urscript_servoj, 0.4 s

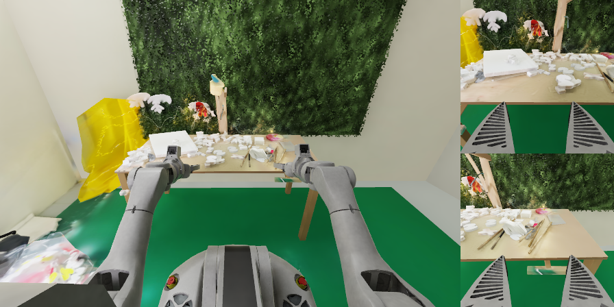R joints -68 -1 1 -102 0 -55 0, 509 -248 97, 90 -2 -44, -2 -100 1, 118. L joints 68 0 -1 -101 0 54 -1, 508 239 86, 89 0 -45, 1 -100 1, 118. Base. Camera -248 25 545, 89 0 -46, 0 -100 0
servoj([-1.1791, -0.0177, 0.0153, -1.7798, 0.0037, -0.9515, -0.0012]) # right
rq_move(3) # right
servoj([1.1816, 0.0085, -0.0182, -1.7613, -0.0084, 0.9456, -0.0102]) # left
rq_move(3) # left
set_base([0.000, 0.000, 0.0000])

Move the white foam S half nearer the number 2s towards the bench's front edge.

set_base([0.017, 0.007, -0.0285])
